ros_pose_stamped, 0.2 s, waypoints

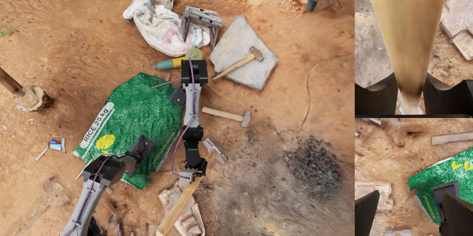R 65 -523 316, -10 -22 -97, -95 31 3, 87. L 316 -110 254, 68 -57 -47, -73 -50 -46, 31. Camera 160 -84 1160, -10 14 -98, 81 58 0
right_pose: {position: {x: 0.0649, y: -0.5230, z: 0.3163}, orientation: {x: 0.586, y: -0.801, z: 0.058, w: 0.105}}
right_gripper: {position: 0.0867}
left_pose: {position: {x: 0.3159, y: -0.1103, z: 0.2538}, orientation: {x: 0.697, y: -0.497, z: 0.515, w: 0.040}}
left_gripper: {position: 0.0308}

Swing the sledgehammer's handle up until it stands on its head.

right_pose: {position: {x: 0.0716, y: -0.5207, z: 0.3132}, orientation: {x: 0.586, y: -0.804, z: 0.060, w: 0.080}}
right_gripper: {position: 0.0870}
left_pose: {position: {x: 0.3111, y: -0.0952, z: 0.2603}, orientation: {x: 0.666, y: -0.521, z: 0.522, w: 0.112}}
left_gripper: {position: 0.0000}
